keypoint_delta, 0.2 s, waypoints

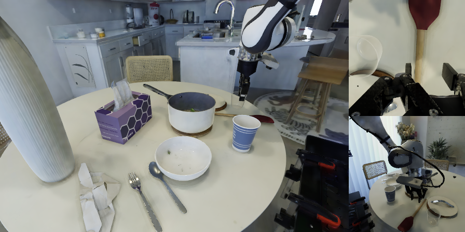R 296 322 728, 2 100 5, -24 5 -97, 45. Camera 435, -1 50 87, 100 2 0

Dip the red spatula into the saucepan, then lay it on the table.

R499524501500500496501500505
